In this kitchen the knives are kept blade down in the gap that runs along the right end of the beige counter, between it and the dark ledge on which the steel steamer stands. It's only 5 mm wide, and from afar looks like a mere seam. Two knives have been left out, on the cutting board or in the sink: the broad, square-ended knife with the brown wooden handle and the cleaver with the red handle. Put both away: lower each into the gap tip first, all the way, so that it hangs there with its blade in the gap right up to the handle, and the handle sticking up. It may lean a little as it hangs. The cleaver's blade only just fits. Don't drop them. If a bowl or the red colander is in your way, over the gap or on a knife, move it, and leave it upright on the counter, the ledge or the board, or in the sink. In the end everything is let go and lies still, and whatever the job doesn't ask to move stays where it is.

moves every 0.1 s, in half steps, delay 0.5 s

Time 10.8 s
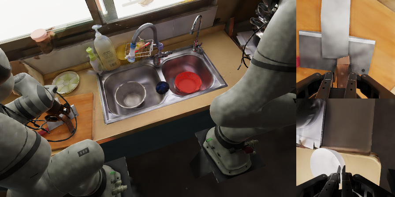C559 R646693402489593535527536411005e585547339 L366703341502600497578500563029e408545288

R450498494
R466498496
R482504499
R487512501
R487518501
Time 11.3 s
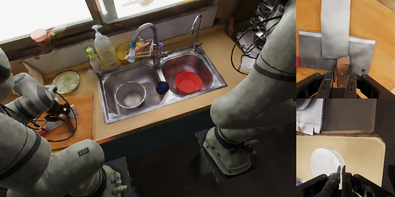C559 R632693400489593535527537411005e582544333 L366703341502600497578500563029e408545288

R489514501
R495506505
R497506503
R499510504
R501512504
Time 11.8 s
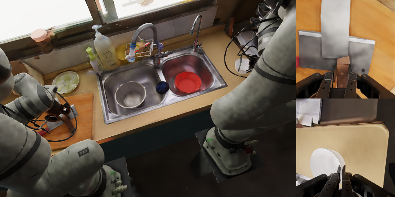C559 R626696398489593535527536411005e581544332 L366703341502600497578500563029e408545288

R500512506
R500504506
hold
hold
hold
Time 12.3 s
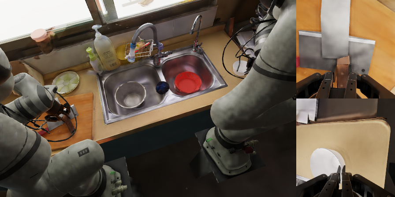C559 R625699398489593535527536411005e580545335 L366703341502600497578500563029e408545288

R498500500500502500539 L502486500
R498500500500502500539 L502472500
R502478492500500500537 L521446505497492497490
R506452485502500500529 L541432508495484495490
R506436477502500500520 L562442516493480494490
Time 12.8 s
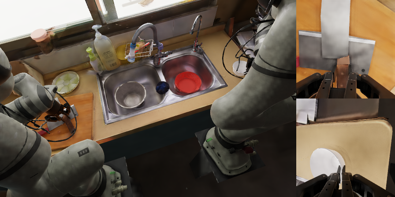C559 R625699399489593536527537411005e580545336 L366703341502600497578500563029e410545287

R502438474502500500512 L566460517493478494490
R504448476 L566478515492478492490
R501468486 L540486512497488495490
R492478490496504501500 L538478514497486495490
R483484496492508500500 L550476513495480495490
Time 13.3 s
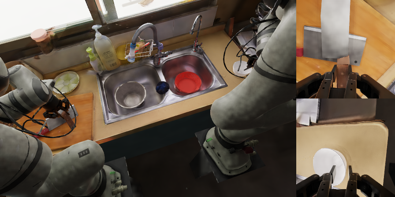C559 R626694397490593536527537411036e581543330 L372692342505600495573500569029e414542280

R477476500490510498500 L570470518494478492490
R484480498496508499500 L546478516497486495490
R479476493492512500500 L539482510498486493490
R468466496487516501500 L548480512496480493490
R456452495484518500500 L569468520494478490490
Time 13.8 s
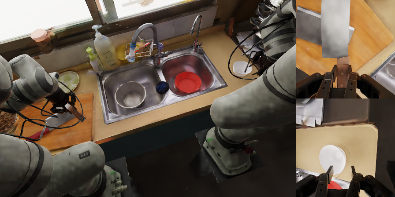C559 R626684394490594533524535409044e583539311 L387685345512599491559500581029e420540275

R473466491490512499500 L544478515497488495490
R479470493489512501500 L538482512498486493490
R468466496485518502500 L548480512498480493490
R457452497483520502500 L570468518496478491490
R474464498490512499500 L544476513497486495490
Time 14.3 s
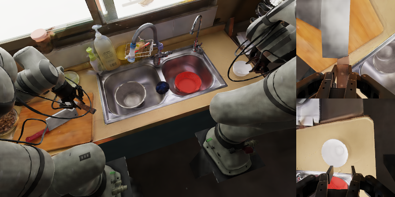C559 R618677393494596526513526404044e579539302 L401678349520598490544500590029e424539271

R479472495489512501500 L538482512498486493490
R470468495487516503500 L547480516498480491490
R457450497483518504500 L569470520499478489490
R474464496489512501500 L544478513500486494490
R477470492489512501500 L541482510500486494490
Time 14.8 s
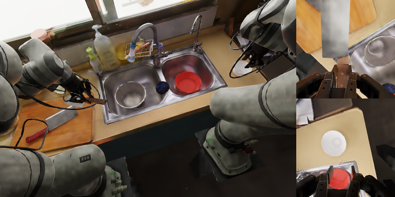C559 R610668392495599515501515401044e571539293 L414672352527596491531500595029e427538267

R468468494489516503500 L550480515498482491490
R452452496484518506500 L569470520499480489490
R469464500491512504500 L544478513500486494490
R472472497490512506500 L538482512500486494490
R464470497488518507500 L549480517498482491490
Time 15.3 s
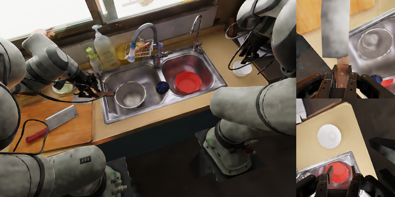C559 R604661391493600506488505401044e567540289 L424668355534594494518500598029e429538264

R449454497483520508500 L569470522501478490490
R467466502491512504500 L544480513500486494490
R468474498492510506500 L538482514502486492490
R460470496490516508500 L549480519501482490490
R445454498485520511500 L568472523503478488490
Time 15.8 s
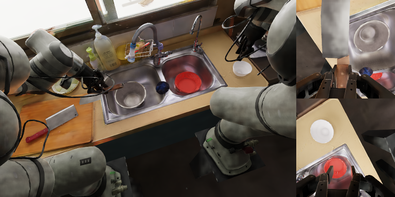C559 R594652390488599494473491404044e565540288 L439661360542591499501500600029e431538260

R465466501490512506500 L544482513501486494490
R467474500492512508500 L538484514501486494490
R457472497489516510500 L547478520502482492490
R441456497487518511500 L568470525505478489490
R463468501492512506500 L544482513502486492490
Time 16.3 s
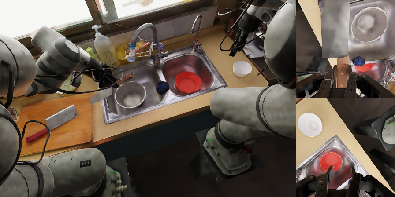C559 R583643390481597486461479410044e565540288 L453655364549587507485501599029e433538257

R465474499494512509500 L536486513502486492490
R455472497491516512500 L546480522502482492490
R438458499488518514500 L570472526504478491490
R461470500494512507500 L546482514503486495490
R461474498494512509500 L536484513504486493490
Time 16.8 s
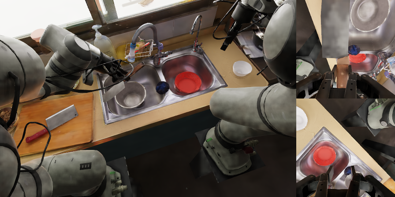C559 R572635389472594480453468418044e565540289 L466649367554583516472500596029e434539252

R452470496493516513500 L545480520504482491490
R437458496490518514500 L568472523507478489490
R461470498494512507500 L546482516503486495490
R461472498496512509500 L535484515503486495490
R451468498495516513500 L544476521504482493490
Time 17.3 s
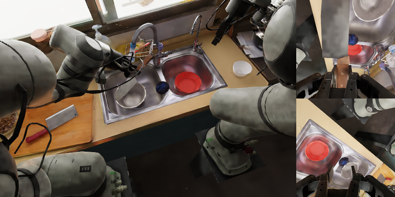C559 R561629389461589478446458427044e565540289 L476644372557579525459501591029e435539250

R435458496492520516500 L570470526509478490490
R460472496496512509500 L546486516505486495490
R461474498498512510500 L510502511
R451468498495516513500 L492504506
R439458495494518517500 L499500504
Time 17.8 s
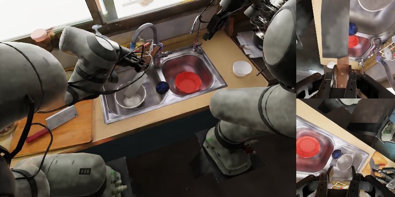C559 R548620389448582478442447438044e564540288 L490637376558573537445501584029e436539249

R460472494498512510500
R470480497500510508500
R469482498498510508500
R467480500498510508500
R475484500500508506500
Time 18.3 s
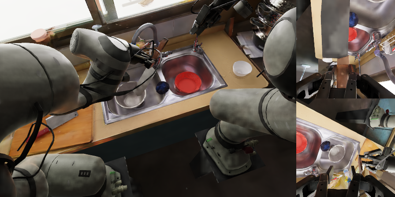C559 R535612389436575481441437449044e564541284 L495635378557571542441500580029e436539249

R480488499500506506500
R484490496499504504500
R486490499499504504500
R488490499501506504500
R486490499501506504500
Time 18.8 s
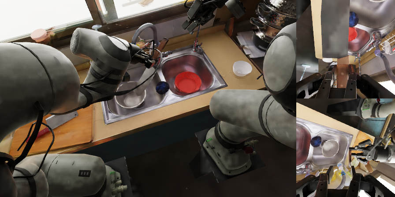C559 R528607389430570485442432455044e563542281 L495635378557571542441500580029e437539249

R486490497
R490492498
R496496499
hold
hold
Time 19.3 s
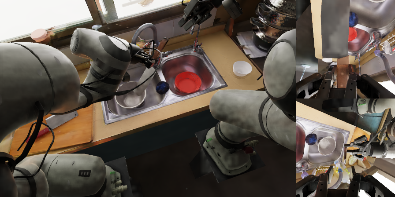C559 R524605388427567487443430457044e562542279 L495635378557571542441500580029e437539249

hold
hold
hold
hold
hold
R484512504
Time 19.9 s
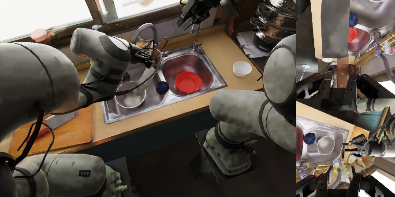C559 R523604388427567488443430457044e562543278 L495635378557571542440500580029e437539249

R469524509
R450540510500502498500
R446546509
R458536504
R468532498500500498500
R474528496
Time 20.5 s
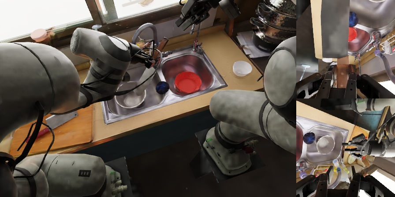C559 R520606388427567488443430457044e562543277 L495635378557571542440500580029e437539249

R473530491
R481522493
R489514495
R489512493
R487514493
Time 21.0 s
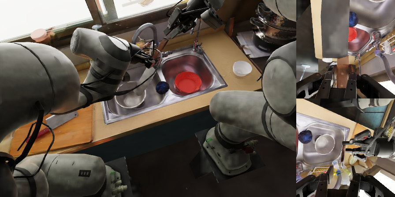C559 R510615389428568489442431458044e562543278 L495635378557571542440500580029e437539249

R489512493
R493510494
R493512494
R491512494
R493508496
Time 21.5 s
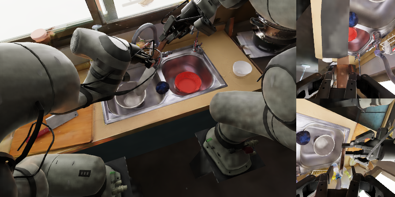C559 R506620387428568489442431458044e562543277 L495635378557571542440500580029e437539249

R496502499500500500460
R500500500500500500460
R500500500500500500460
R500500500500500500468
R500500500500500500477
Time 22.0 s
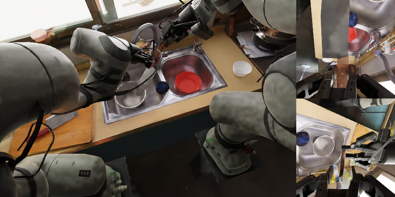C559 R504622385428568489442431458044e561543277 L495635378557571542440500580029e437539249

R500500500500500500486
R500500500500500500490
R500500500500500500490
R500500500500500500490
hold
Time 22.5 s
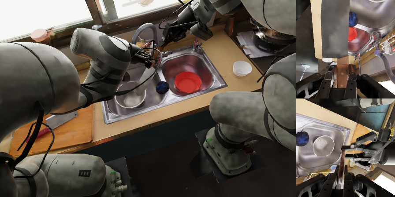C559 R504622385428568489442431458009e561543276 L495635378557571542440500580029e437539249

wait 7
L500500500500500500526
L500500500500500500526
L498500500500500500526
L498502500500500500518
L498502500500500500508
hold
hold
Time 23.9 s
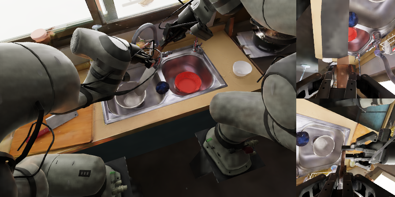C559 R504622385428568489442431458009e561543276 L495635378557571542440500580037e437539249

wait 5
L485478488
L468458473
L466456471
R521500507503502497491 L469488476498508501500
R544500515506502493491 L470514488495516503500
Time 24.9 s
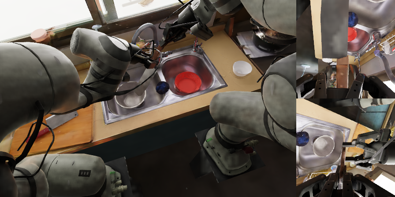C559 R504622385428568489441431458009e561543276 L495636378557571542440500580054e436540247

R567500521506504491491 L455518491495522505500
R571500522506504491491 L454512486497524505500
R571500522506504491491 L457514483497526505500
R544500513504502493491 L471510491497516503500
R544500513504502493491 L469510492497516505500
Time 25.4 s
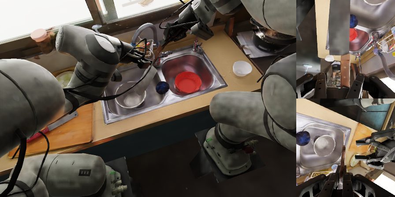C559 R508622387429570492439433457009e561544276 L488631373559571538445500584054e435541239

R555500518506504491491 L468512488499520506500
R576500525508506492491 L451516483497524505500
R548500512505502495491 L465510493499516504500
R544502513504502493491 L473508491499516506500
R555502520504504491491 L469512486499522506500
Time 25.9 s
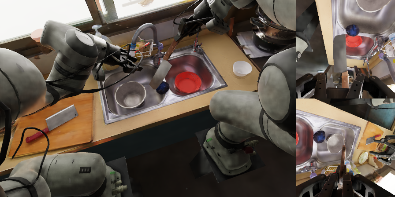C559 R522622392434575497433439456009e560544276 L479634369562575526462500592054e434540243

R576500525506506491491 L451516483496526507500
R548502514 L464510495497516503500
R544502515504502493491 L471508493499514504500
R553502520504504491491 L467512483500520506500
R574500525507506489491 L449518481498524508500
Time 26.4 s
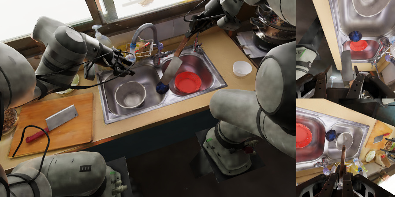C559 R535622397438579505428446456009e560544276 L471636366562577515477499597054e433540246

R548502514503502495491 L467510492499516504500
R546504516504502493491 L471510493499516504500
R555502520506504491491 L464512487500522506500
R576502525507506489491 L448514485500524508500
R548502514 L465508493499514504500
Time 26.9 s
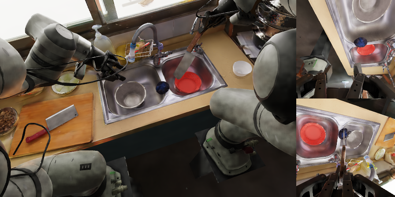C559 R549622402444582512423453457009e559543278 L461640362560580503495500600054e431539251

R544502515503502495491 L472510489499516506500
R555500520506504493491 L465514485500522506500
R577502523507506489491 L450516485500524508500
R548504514501502494491 L465510493501514504500
R543502517504502493491 L469508490501516504500
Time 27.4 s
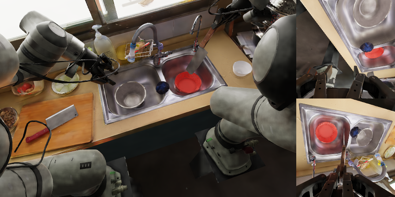C559 R565622408450585518418461458009e560542282 L450643359556582492514500599054e430538257

R555500520504504491491 L464512487500522506500
R577502523507508489491 L451516483500524506500
R548504514503504495491 L467510494501514504500
R546504516503502495491 L469510490501516504500
R555500520504504493491 L462512486502522507500
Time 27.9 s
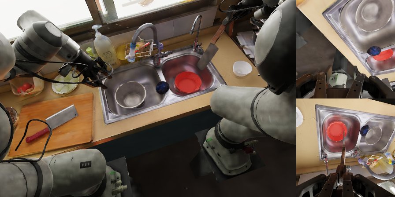C559 R577622412456587524414468460009e561541286 L443646356551585484531499595054e428538260

R578502526505506489491 L451514483502524507500
R550504515503504495491 L467510492501514504500
R542502515503504495491 L469510490501516504500
R553500520506504491491 L464512489503522505500
R576502525507506489491 L452514486502524507500
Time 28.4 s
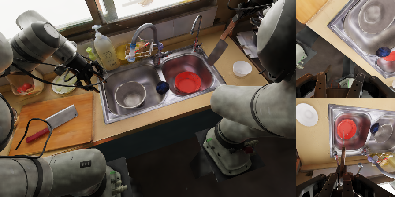C559 R590622417463588530411475463009e563540289 L434649353544587478546499589054e427538263

R550506515501504494491 L467508492501514504500
R546506514501504494491 L471508493503516505500
R554508514504504493491 L464512489503522505500
R576512517504506491491 L452516486505524505500
R551512511501502494491 L469512492503514503500
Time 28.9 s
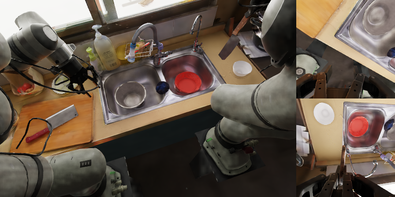C559 R607622423472588538407484468009e566539294 L423652349535589472564499577054e427538264

R546512507501502494491 L470512495503514503500
R552518505503504495491 L465512491505522505500
R577530505504504493491 L453516488505526505500
R548524506 L471510493503514505500
R540520504 L473508493503514503500
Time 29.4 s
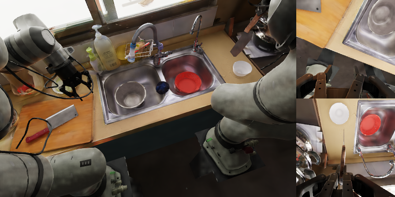C559 R620624426478588541405490471009e570538300 L415655346528591469575499566054e426538265

R546524497502502499491 L467510492505522503500
R570540493503502497491 L456514487507524506500
R546532499 L471510493505514503500
R533528498 L473508493503516503500
R541530492 L467510494505522503500
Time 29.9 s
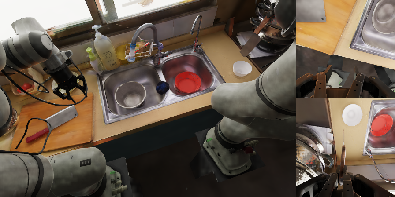C559 R632628428482588544404494474009e574538306 L408657344521592468585499553054e426538265

R562550485500500498491 L457514489505524503500
R543536494 L473508491503514503500
R512510503 L463508491505520503500
R496492501 L449514489509534504500
R499498498 L437522480512538503500
